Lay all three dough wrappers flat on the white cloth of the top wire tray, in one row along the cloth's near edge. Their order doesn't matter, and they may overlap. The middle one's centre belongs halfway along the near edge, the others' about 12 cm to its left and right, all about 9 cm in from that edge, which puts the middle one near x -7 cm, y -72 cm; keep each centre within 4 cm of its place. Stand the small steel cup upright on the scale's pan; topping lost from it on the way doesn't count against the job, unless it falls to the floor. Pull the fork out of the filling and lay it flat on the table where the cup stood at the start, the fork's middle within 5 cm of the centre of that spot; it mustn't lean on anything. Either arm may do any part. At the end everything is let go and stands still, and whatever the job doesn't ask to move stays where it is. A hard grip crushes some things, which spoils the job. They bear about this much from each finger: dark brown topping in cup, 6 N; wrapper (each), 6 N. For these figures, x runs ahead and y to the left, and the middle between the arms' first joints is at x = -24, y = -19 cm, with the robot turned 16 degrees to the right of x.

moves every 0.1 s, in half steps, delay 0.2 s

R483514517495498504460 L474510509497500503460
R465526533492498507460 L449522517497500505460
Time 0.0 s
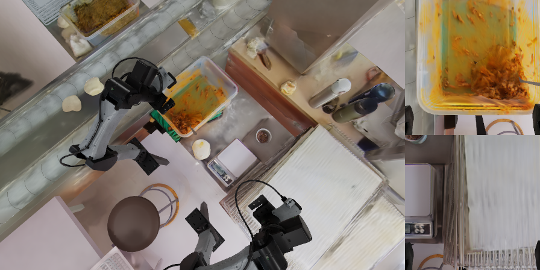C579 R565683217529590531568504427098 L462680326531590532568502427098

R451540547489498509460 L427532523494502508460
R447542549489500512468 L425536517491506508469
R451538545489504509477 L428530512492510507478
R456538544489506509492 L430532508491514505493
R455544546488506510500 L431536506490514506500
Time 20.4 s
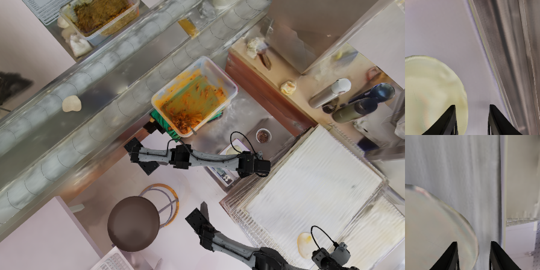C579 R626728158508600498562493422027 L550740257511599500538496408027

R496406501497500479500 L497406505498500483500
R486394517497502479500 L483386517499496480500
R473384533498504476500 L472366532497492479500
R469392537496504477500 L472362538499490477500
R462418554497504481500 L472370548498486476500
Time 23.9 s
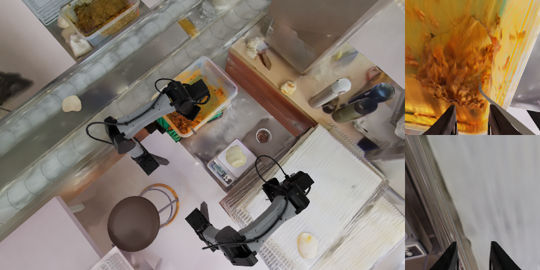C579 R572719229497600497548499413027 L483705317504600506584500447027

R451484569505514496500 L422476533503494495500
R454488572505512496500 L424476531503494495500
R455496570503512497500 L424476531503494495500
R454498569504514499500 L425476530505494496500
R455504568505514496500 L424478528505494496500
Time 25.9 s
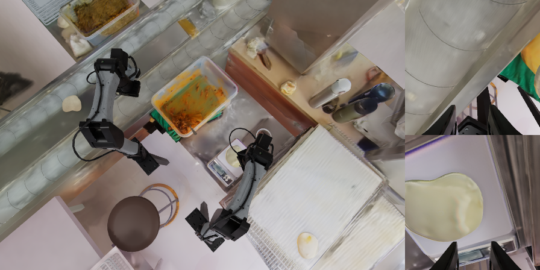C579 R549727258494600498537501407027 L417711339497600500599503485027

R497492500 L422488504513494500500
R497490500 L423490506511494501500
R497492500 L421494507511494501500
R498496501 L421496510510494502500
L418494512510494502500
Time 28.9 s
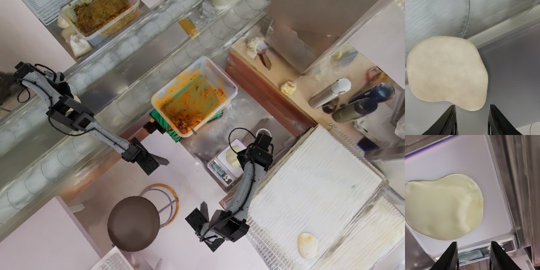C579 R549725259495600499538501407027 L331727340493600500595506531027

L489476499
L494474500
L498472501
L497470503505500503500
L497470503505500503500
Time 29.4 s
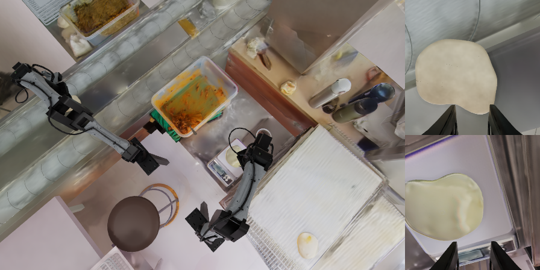C579 R549725259495600499538501407027 L328727340494600499595506532027

L497476503505500503500
L501486502
L503492500
L504492502
L503492503
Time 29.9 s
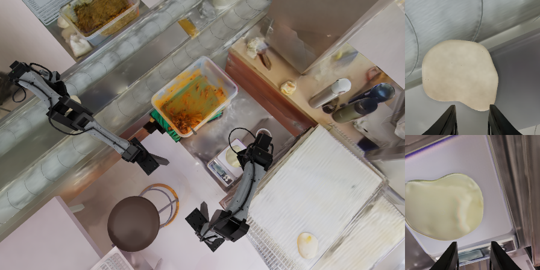C579 R549725259495600499538501407027 L327725340492600501594507532027

L503492503
L501492502
L501492502
L501492502
L500492500
L500492500
L500492500
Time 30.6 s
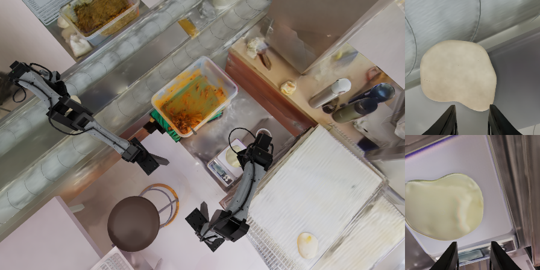C579 R549725259495600499538501407027 L328725341493600501595506532027

L500494500
L500496500
hold
hold
hold
hold
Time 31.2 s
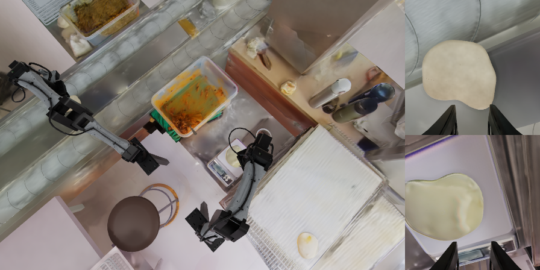C579 R549725259495600499538501407027 L328723341492600502594507532027

R501528492 L513530497496500495500
R500556487500498500500 L524556495494498490500
R500580482 L532576494492498488500
R504578486504496499500 L528580502492498491500
R511558501510496494500 L515568508
R512546508513496494500 L503556516
R515524511512496492500 L497534518505498506500
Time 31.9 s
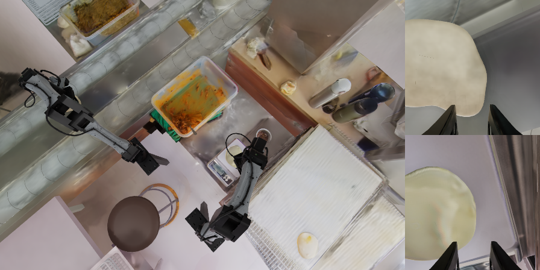C579 R546739254492599494539498408027 L333735337501600495595501532027

R513510510509498495500 L493518517505498506500
R514504507509498495500 L495506515504498505500
R514502507509500495500 L496506514
R511502506507500496500 L501506510
R511502506507500496500 L501506510
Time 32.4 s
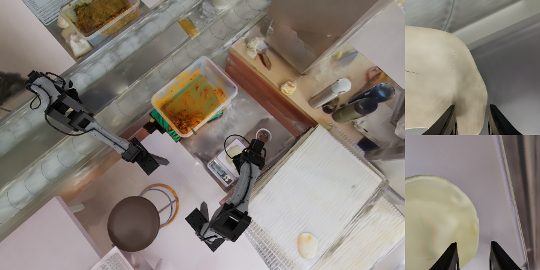C579 R546743255492600496540499408027 L333740337500600496595502533027

R511502506507500496500 L502506509
R511502506507500496500 L502506506
R511502506506500495482 L501506504500500500481
R511502506505500496482 L500506500500500500481
R511502501502500496489 L502506499499500498490
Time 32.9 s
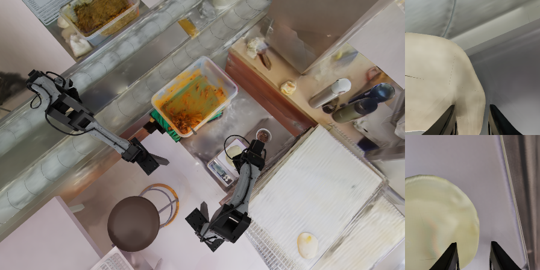C579 R546743255493600498540501408023 L333740339499600497594502533023

R505502493 L502506499
R503502492 L500506497
R503500492 L500506497
R498470501 L492476497500500500500
R494440511 L482446494501500502500
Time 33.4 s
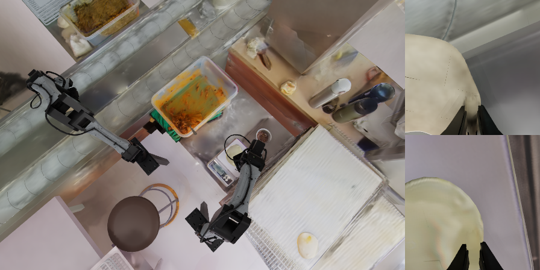C579 R547743256494600501541503409010 L333740339498600497594502533009

R490412519 L472418492503500503500
R477396522 L471408488503502503500
R471430506492502507500 L485444479
R462468490485500510500 L502482475493502492500
R463498479484500512500 L513512475490502488500
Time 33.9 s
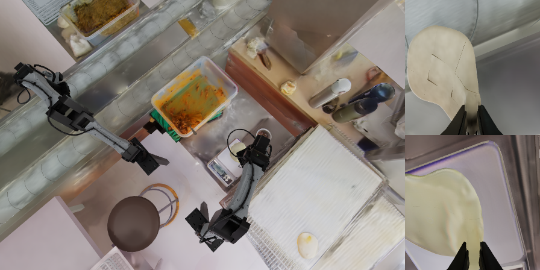C579 R551731262499600506540505409010 L328727341492600502594507534009

R467502483486500512500 L511516482491502489500
R471498491489500509500 L505512488495502494500
R472498492492500509500 L501506492
R475496495494500508500 L498502494
R483496496497500505500 L498502494
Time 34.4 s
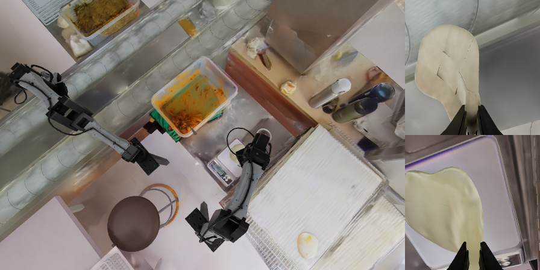C579 R549729261498600502540502408010 L329726339496600499594504533009

R489496499 L496502495
R494498500
hold
hold
hold
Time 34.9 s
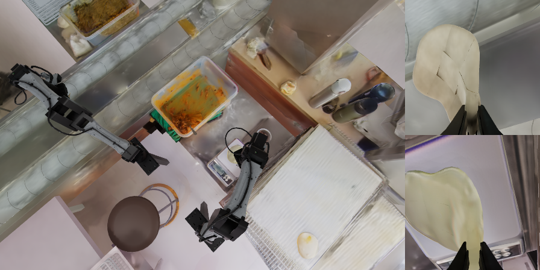C579 R546729260495600499540501408010 L329726338497600499594504533009

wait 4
R499458508510500497500 L492456499508500512500
R495416515519500491500 L483414499517500523500
R493376519529500488500 L479374497523500533500
R489350518534500484500 L476336500531500542500
R491382505526502488500 L483356502527502537500
R500388487524500488500 L511366506524508534500
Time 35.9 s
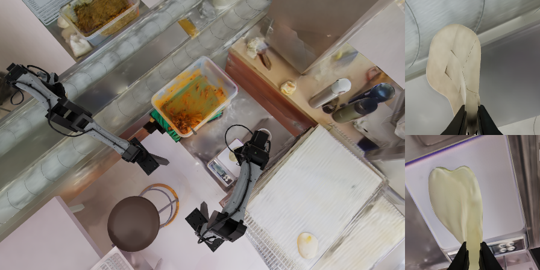C579 R546720263498600507541507409010 L327720337491600503594507534009

R509394471521498487500 L541384507522512529500
R526408451515496487500 L566412512517516520500
R540420434511492485500 L582428519516518515500
R552440416505490485500 L590444528515522511500
R553464412498488486500 L592462527512522505500
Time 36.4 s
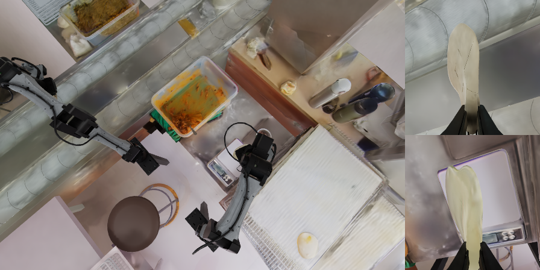C579 R548699261505598521542517411010 L333698336476596515593519531009

R549482413495484488500 L590470525511520504500
R546494415492482488500 L586472523511518504500
R547496417492482488500 L589472521511518504500
R547494417492482488500 L592470521513518502500
R549490419494482487500 L591472520513516502500
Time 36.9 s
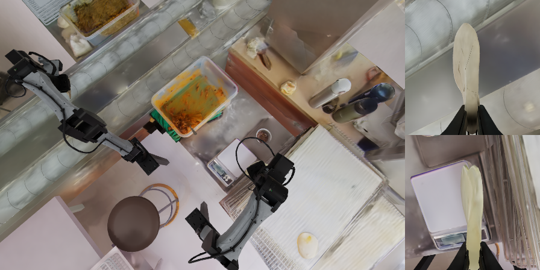C579 R557696246509598519546513412010 L349696340479596519597517519009

R547492417492482488500 L592472518511516501500
R547492417492482488500 L592474518511514501500
R546494418492482488500 L592476515510514499500
R546496418492482488500 L595480513510514497500
R544496417492482488500 L596480510510512497500
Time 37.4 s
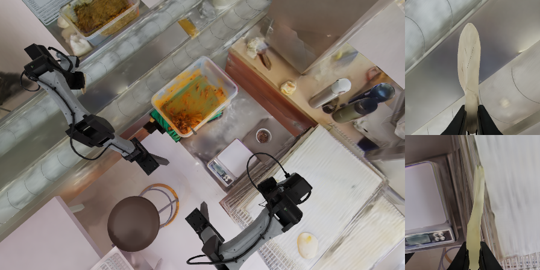C579 R568697231511598515552507415010 L367693343483596524598517506009

R546496421492482488500 L596482507507512496500
R548502424491482489500 L596482507507512496500
R548510427491482492500 L596482507507512496500
R549516428490484495500 L593484504506512495500
R552530432490488501500 L595484503506512495500
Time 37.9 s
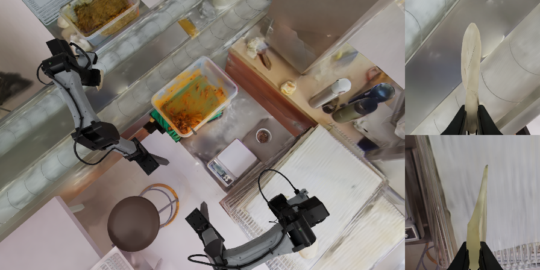C579 R578698214513599510557501418010 L387691347488595527599514493009

R556544436488490505500 L594484501506510495500
R557550440490490506500 L592484503507510496500
R557550440492492507500 L591484501507510496500
R557548440492492507500 L589484502507510496500
R556554436492494509500 L585484501506510498500
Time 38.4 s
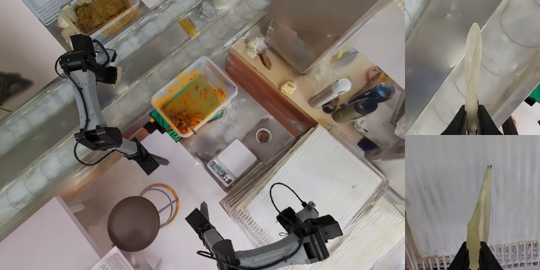C579 R585704202508600505560499420010 L403689350494596529598512482009

R556560436492494512500 L585482501506510498500
R551554437494494511500 L585480501507510496500
R550546438495494507500 L582478503509508498500
R547550441497494508500 L582480500507508496500
R545556442497494508500 L584482499507510496500
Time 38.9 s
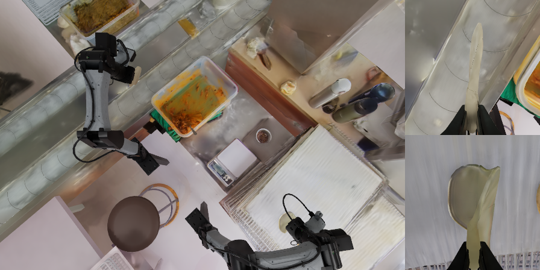C579 R595714190500600502560501420010 L422688351501596529595508470009

R547556444497494508500 L582486498506510498500
R536548453497494505500 L582488490505510496500
R528542462 L580488486505510496500
R524542469 L578488483505510496500
R523542472 L578488477505510496500
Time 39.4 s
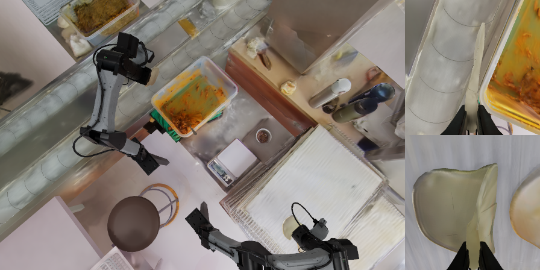C579 R602722182493600502561505421010 L442687349508595529590505458009

R522540473 L580490473505510496500
R522540473 L577490470505510496500
R522540473 L575490467505510496500
R522540473 L571490466506508495500
R522540473 L571490463506508495500
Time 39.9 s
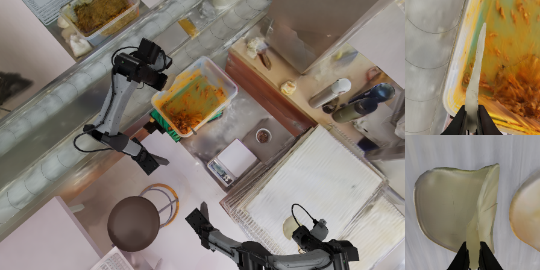C579 R602722182493600502563506422010 L457686343513596527585503448009

R522540473 L572490461505508493500
R522538476494502500500 L572490461505508493500
R520538475494502500500 L572490461505508493500
R511524480 L574490463505510493500
R504506486 L574490463505510493500
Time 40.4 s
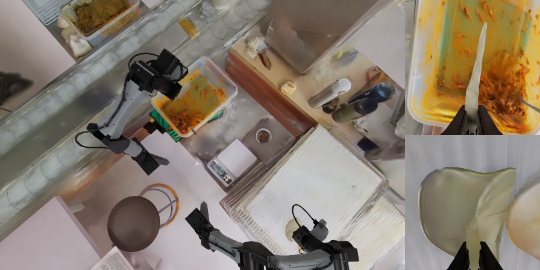C579 R604727180493600502562506422010 L474686333519596523578500438009

R504502489 L575490464506510492500
R502502490 L575490462506510492500
R499502493 L576490463505510490500
R496502498 L579488466506508489500
R493502501 L581488465506508489500
